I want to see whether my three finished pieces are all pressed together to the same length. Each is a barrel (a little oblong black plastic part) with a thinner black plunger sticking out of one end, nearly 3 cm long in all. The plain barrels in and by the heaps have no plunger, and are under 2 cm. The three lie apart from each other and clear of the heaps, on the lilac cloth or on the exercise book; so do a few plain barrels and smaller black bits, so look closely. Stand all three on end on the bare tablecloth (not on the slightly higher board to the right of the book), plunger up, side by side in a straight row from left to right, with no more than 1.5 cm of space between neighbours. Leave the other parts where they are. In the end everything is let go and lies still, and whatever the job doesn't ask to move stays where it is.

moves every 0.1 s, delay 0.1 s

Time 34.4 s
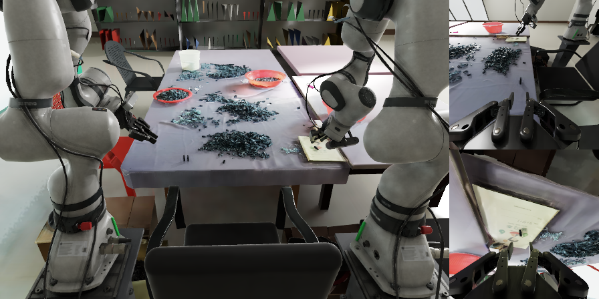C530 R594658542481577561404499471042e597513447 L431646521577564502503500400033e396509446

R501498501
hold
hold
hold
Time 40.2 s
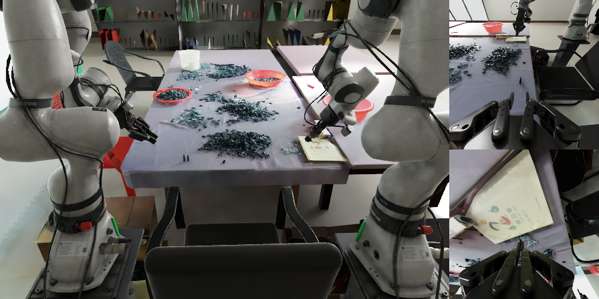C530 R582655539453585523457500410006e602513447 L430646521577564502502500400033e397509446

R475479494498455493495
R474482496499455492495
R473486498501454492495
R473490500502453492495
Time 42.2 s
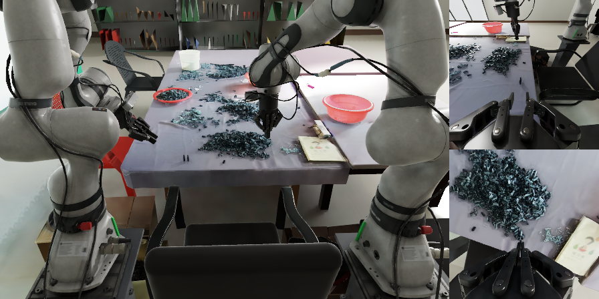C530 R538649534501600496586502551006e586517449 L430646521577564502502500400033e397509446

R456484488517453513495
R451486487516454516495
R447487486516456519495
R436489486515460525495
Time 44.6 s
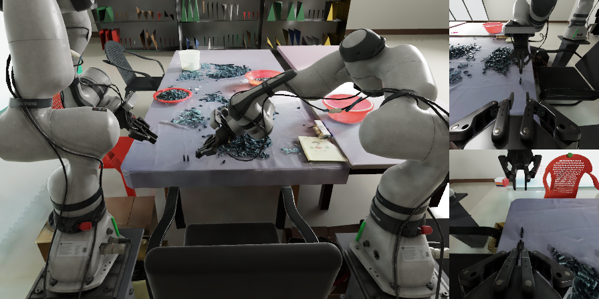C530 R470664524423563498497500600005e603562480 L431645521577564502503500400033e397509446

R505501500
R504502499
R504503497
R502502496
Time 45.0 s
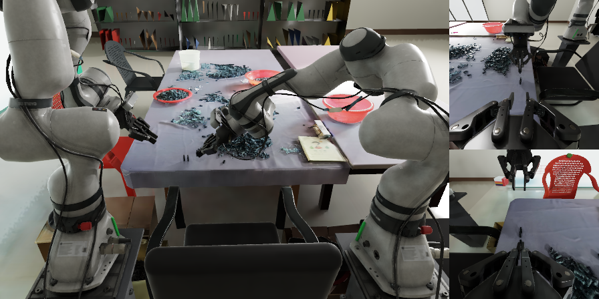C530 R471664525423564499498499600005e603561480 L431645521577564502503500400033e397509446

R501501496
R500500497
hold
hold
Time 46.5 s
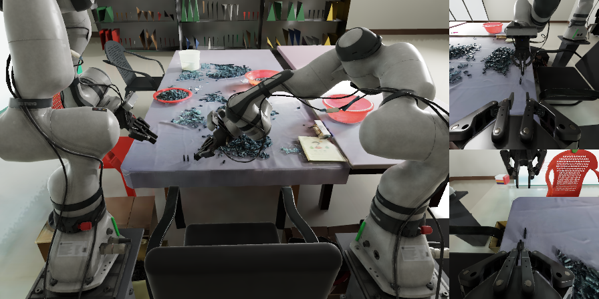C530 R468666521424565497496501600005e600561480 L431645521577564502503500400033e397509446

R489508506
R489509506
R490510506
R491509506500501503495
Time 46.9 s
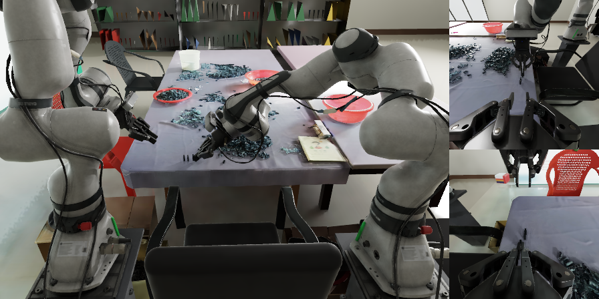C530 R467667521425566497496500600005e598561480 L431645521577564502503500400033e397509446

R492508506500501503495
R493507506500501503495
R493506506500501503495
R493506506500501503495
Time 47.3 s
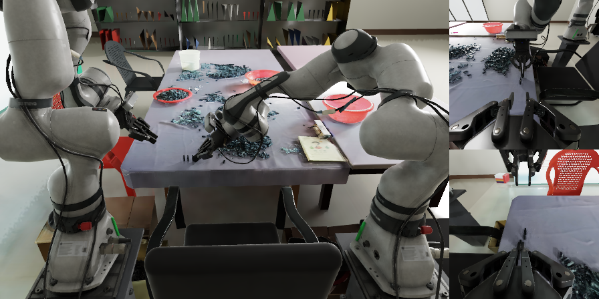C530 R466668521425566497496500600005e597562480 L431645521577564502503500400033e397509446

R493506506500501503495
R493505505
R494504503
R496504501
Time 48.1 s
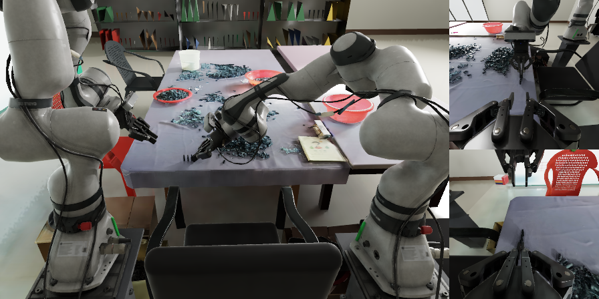C530 R465668523424565498498501600005e597564480 L431645521577564502503500400033e397509446

R499504499
R500504499
R500504499
R501502499501500501527
R501499499501500501527
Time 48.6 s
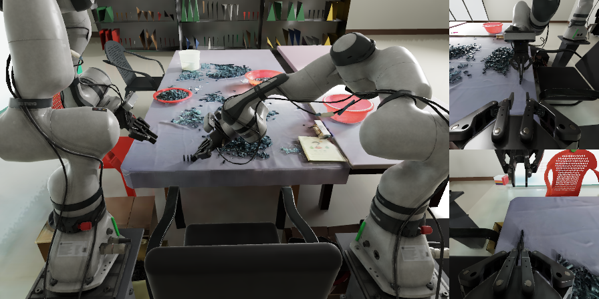C530 R465668523424565498497501600007e597564480 L431645521577564502503500400033e397509446

R501499499501500501525
R502499500501500500516
R507494500501500500506
R512489501
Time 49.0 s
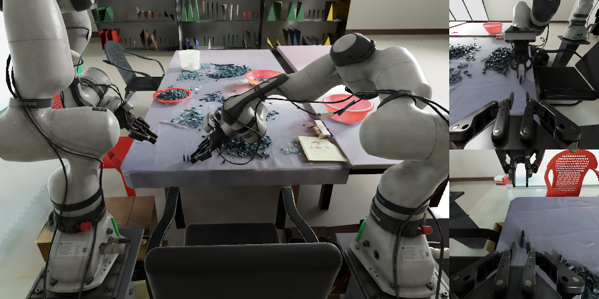C530 R464668523424564497497501600032e597564480 L431645521577564502503500400033e397509446

R522478501
R531467500
R536452480
R539441459
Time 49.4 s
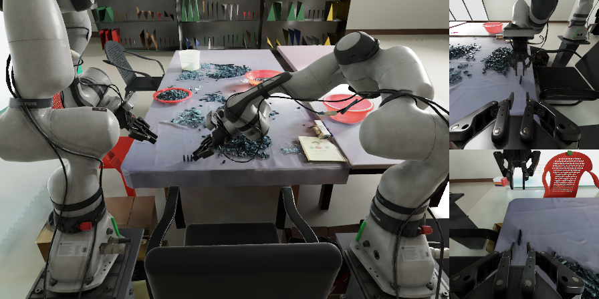C530 R468663525422563499499501600032e602561480 L431645521577564502503500400033e397509446

R532446448
R527457445501499497500
R521475459500500496500
R517487473500501496500
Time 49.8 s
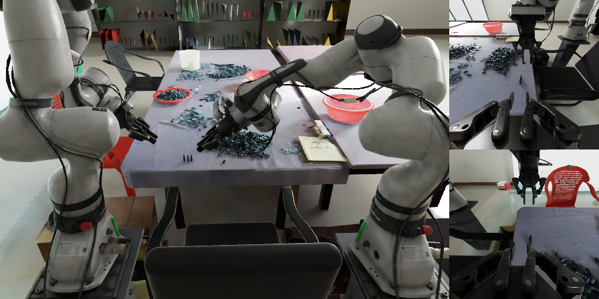C530 R473650513421562498496499600032e610552477 L431645521577564502503500400033e397509446

R514493486499501496500
R512494493499502497500
R511494497499502497500
R511493497500502497500
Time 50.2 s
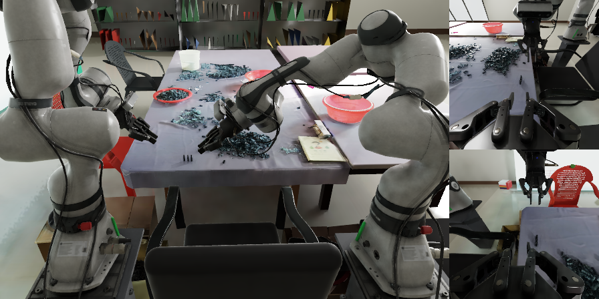C530 R474650510422562497496500600032e611549476 L431645521577564502503500400033e397509446

R510493497
R507494497
R503496497
R501498499
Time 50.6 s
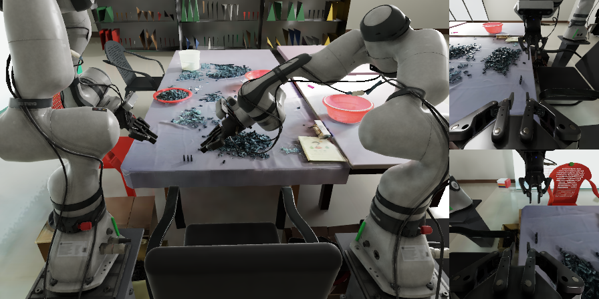C530 R477648509424565498498500600032e611546474 L431645521577564502503500400033e397509446

hold
R498501501
R497501501
R497501501
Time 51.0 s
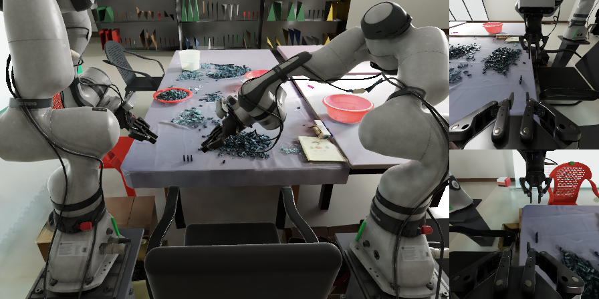C530 R477648509424565499498500600032e611544474 L431645521577564502503500400033e397509446

R497501501
R497501501
R497501501
R497501501
R497501501
R497501501
R498501502
R498500502
R498499502
R498499501
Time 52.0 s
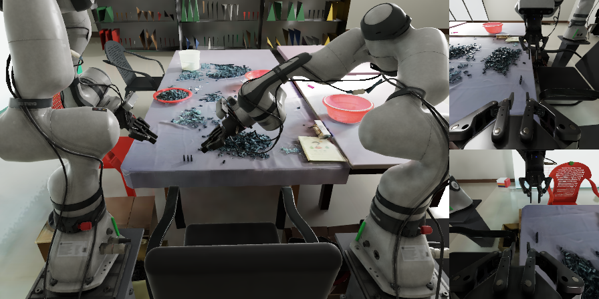C530 R477648509424565499498500600032e611545474 L431645521577564502503500400033e397509446

hold
hold
hold
hold
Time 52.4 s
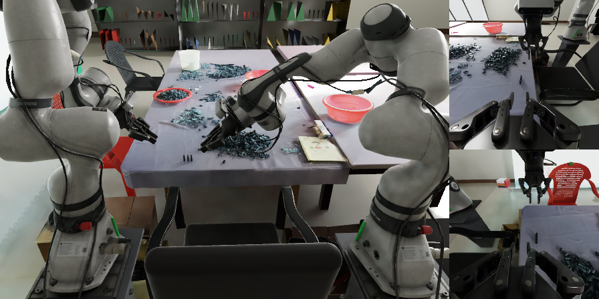C530 R476648509423564499498500600032e611545474 L431645521577564502503500400033e397509446

hold
hold
hold
hold
hold
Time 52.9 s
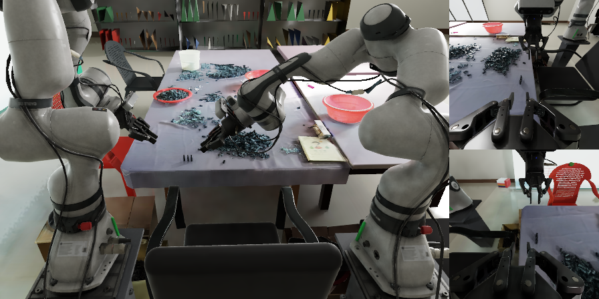C530 R476648509423564499498500600032e611545474 L431645521577564502503500400033e397509446

hold
hold
hold
hold
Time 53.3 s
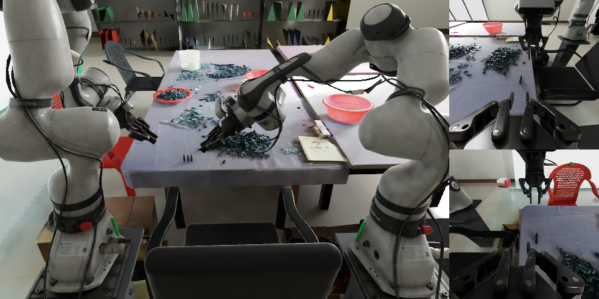C530 R476648509423564499498500600032e611545474 L431645521577564502503500400033e397509446

hold
hold
hold
hold
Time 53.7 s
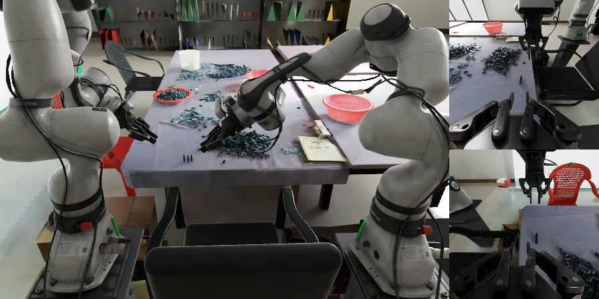C530 R476648509423564499498500600032e611545474 L431645521577564502503500400033e397509446

done
